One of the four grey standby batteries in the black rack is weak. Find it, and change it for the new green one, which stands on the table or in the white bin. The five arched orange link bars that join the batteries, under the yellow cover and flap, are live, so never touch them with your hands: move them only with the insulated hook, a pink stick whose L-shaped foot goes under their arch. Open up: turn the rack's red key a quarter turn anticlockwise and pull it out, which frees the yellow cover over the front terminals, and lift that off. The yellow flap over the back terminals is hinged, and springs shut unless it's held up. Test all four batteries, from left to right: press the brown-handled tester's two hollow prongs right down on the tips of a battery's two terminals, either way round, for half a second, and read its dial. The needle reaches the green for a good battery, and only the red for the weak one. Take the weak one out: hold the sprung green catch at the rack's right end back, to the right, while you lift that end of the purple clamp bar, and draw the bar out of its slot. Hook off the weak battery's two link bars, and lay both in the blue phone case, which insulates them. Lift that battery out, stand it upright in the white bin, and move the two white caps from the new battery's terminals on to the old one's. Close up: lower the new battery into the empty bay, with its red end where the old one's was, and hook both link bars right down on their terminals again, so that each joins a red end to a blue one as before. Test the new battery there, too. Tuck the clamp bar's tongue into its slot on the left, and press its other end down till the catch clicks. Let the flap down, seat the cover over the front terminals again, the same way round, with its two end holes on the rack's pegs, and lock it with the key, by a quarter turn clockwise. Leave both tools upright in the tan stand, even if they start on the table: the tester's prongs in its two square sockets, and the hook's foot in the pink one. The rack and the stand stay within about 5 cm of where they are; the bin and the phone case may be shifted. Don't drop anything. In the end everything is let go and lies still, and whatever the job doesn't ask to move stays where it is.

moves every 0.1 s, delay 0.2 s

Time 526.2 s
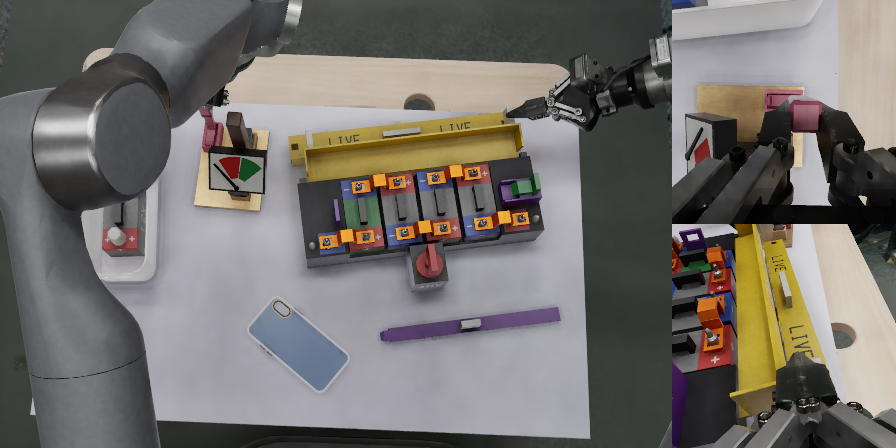C575 R562783365415552497497501600000e614700289 L454778368469595502510501600016e449648302

L500506500e483510503
L502506499
L501505499
L501505500
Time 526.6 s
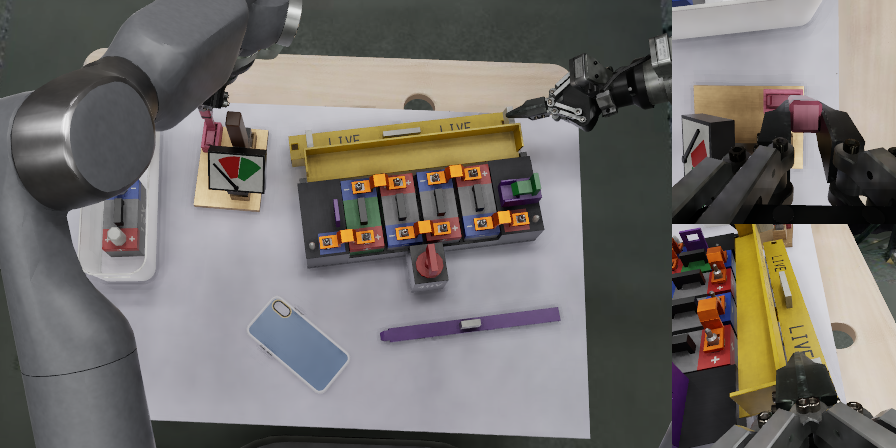C575 R562783365415552497497501600000e614700289 L454780368468595502510501600016e446650302

L500506500e492507502
L500506500e490508502
L501506499
L501505499
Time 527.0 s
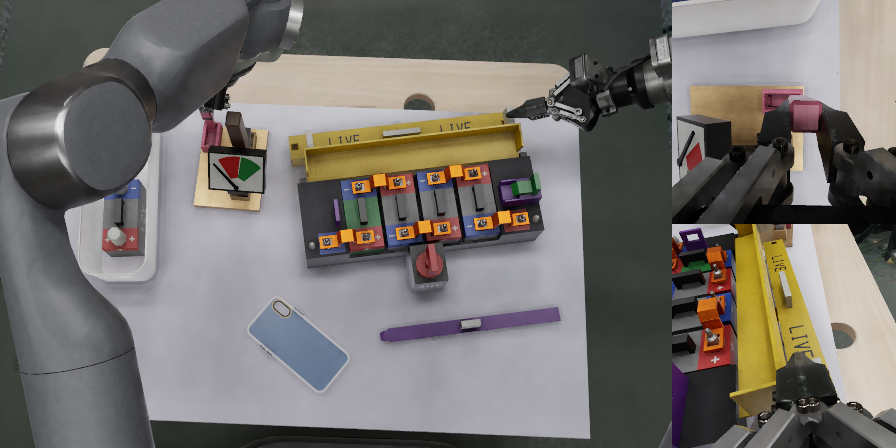C575 R562783365415552497497501600000e614700289 L454782368468595502510501600016e445653303

L501504500
L500505500
L500506500e494507501
L500504500e493506501
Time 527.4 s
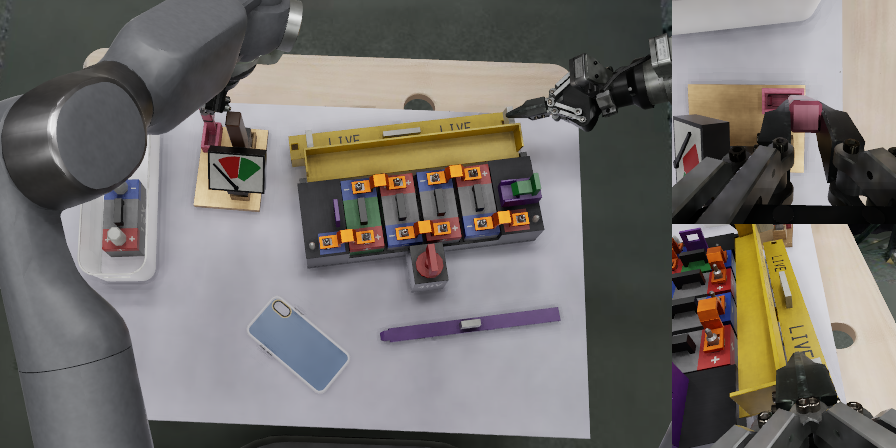C575 R562783365415552497497501600000e614700289 L454783368469595502509501600016e443654303

L501502499
L501502499
L501502499
L501502500
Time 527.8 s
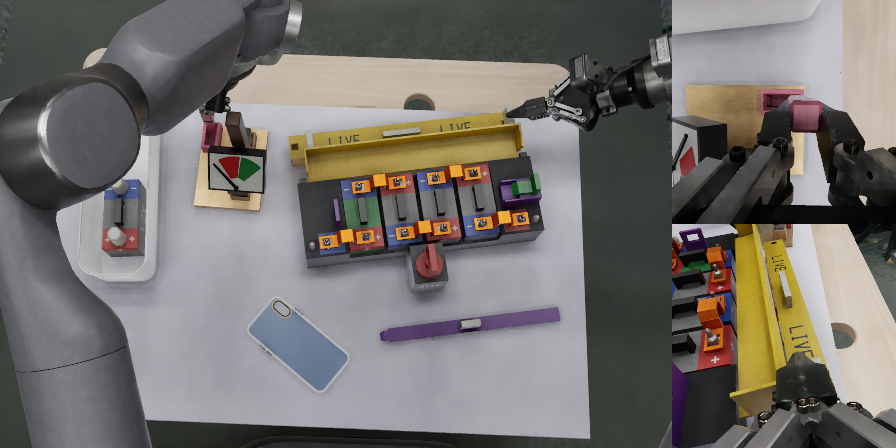C575 R562783365415552497497501600000e614700289 L454784368469595502509501600016e442656304

L501502500
L501502499
L501502499
L501502499
L501502499500501500523
L501502499500501500523
L501502499500501500520
L500501500500500500508
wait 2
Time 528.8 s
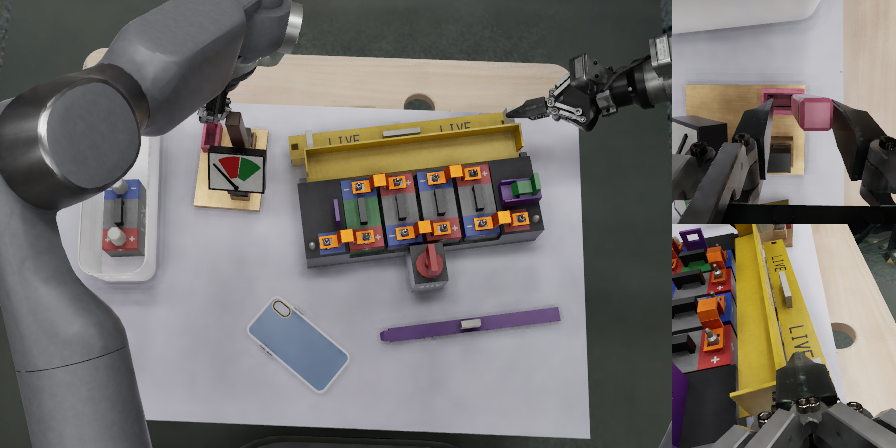C575 R562783365415552497497501600000e614700289 L454784368469595502510501600036e442656304

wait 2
L501494500
L501488500
L500477501
L500470501
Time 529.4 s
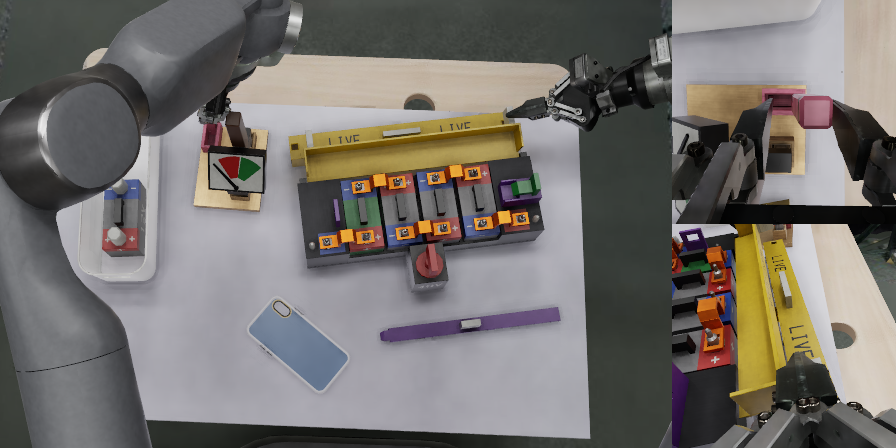C575 R562783365415552497497501600000e614700289 L454783368468595502510501600037e442655303

L501471501501498496500
L502475499502497491500
L503478497503492482500
L507478497504488474500
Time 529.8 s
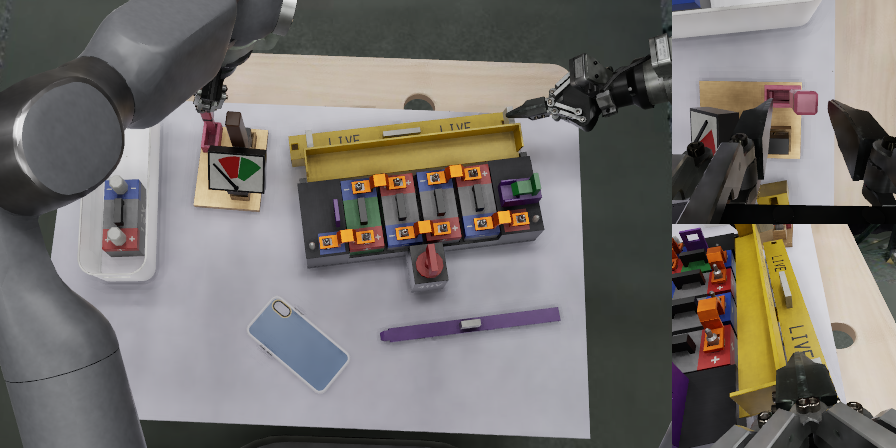C575 R562783365415552497497501600000e614700289 L454773368474597502507500600037e435649298

L506478497505483471500
L508478496505481470500
L509478495507477470500
L509479495507473470500e437516453
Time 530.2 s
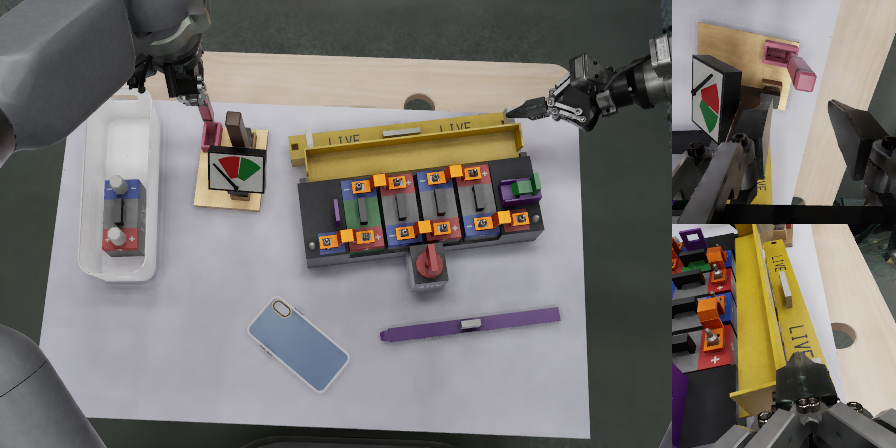C575 R562783365415552497497501600000e614700289 L457765367512599509482494598037e411649286

L510486491507467470500e442523450
L509491492506462471500
L510497487502457473500
L513498487500454474500
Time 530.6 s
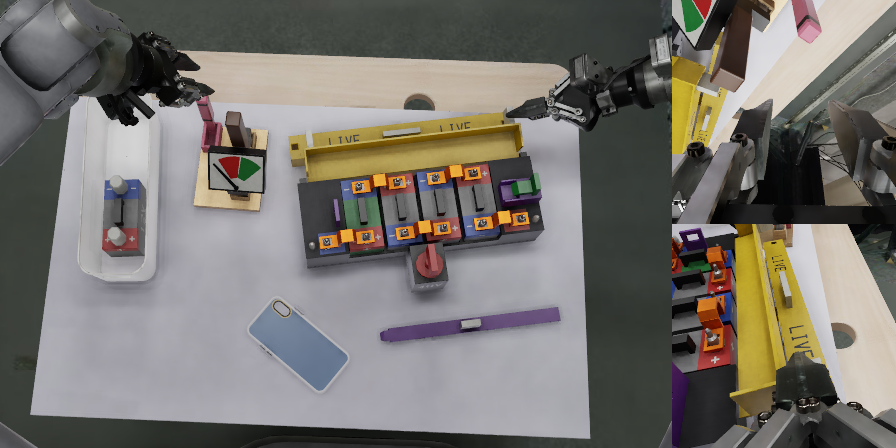C575 R562783365415552497497501600000e614700289 L459758367539586532441497581037e391657270

L514498485496452477500
L512500484491452479500
L514498486486454483500
L512499488482455484500
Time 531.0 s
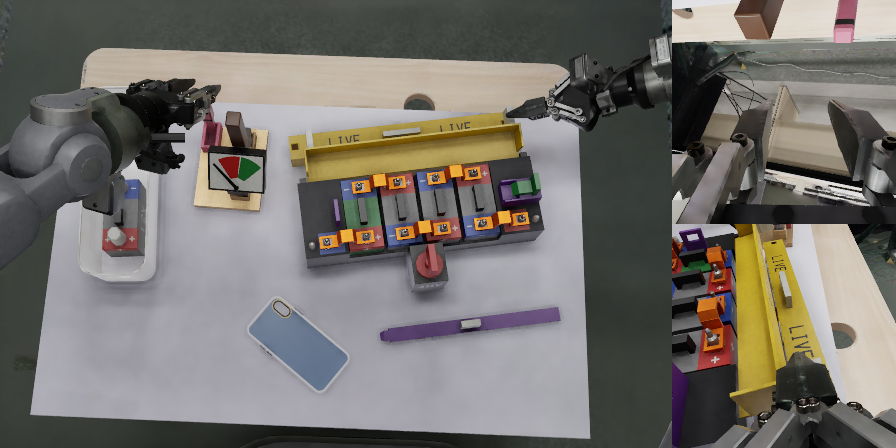C575 R562783365415552497497501600000e614700289 L460757365534573560406526523037e380669257

L513497491478457484505
L509500493473457484505
L507501498470461484505
L505503501469465483500
